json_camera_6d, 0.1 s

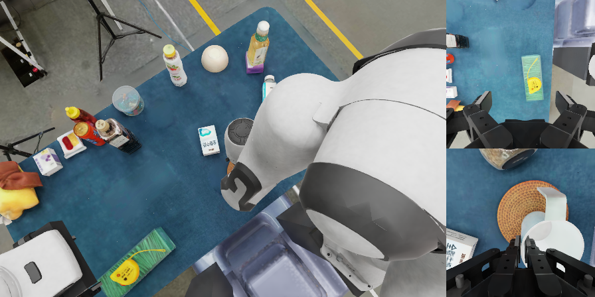R 61 50 886, 5 27 96, 57 78 -25, 6. L -243 199 439, 0 20 98, 59 79 -16, 85. Camera 985, 0 -21 -98
{"right": {"position": [0.061, 0.050, 0.886], "rotation": [0.822, -0.559, 0.113, 0.568, 0.784, -0.250], "gripper": 0.006}, "left": {"position": [-0.243, 0.199, 0.439], "rotation": [0.810, -0.575, 0.117, 0.587, 0.793, -0.163], "gripper": 0.085}}

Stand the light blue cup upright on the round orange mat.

{"right": {"position": [0.056, 0.049, 0.904], "rotation": [0.822, -0.558, 0.116, 0.569, 0.788, -0.236], "gripper": 0.000}, "left": {"position": [-0.243, 0.199, 0.439], "rotation": [0.810, -0.575, 0.117, 0.587, 0.793, -0.164], "gripper": 0.085}}
